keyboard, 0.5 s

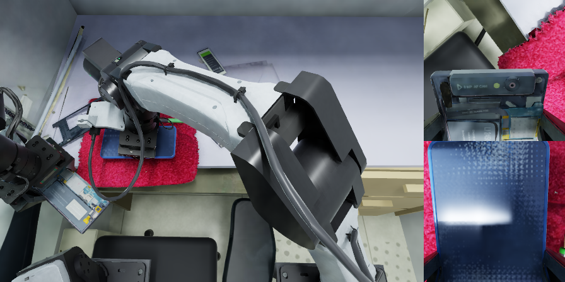R -162 502 226, -28 96 -1, 0 1 100, 75. L -308 474 127, -1 100 1, 61 -1 79, 70. Camera 569, -1 91 41, 100 1 0

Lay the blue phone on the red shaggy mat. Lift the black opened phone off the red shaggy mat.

R> a18 f28 s3 x12 L> x12
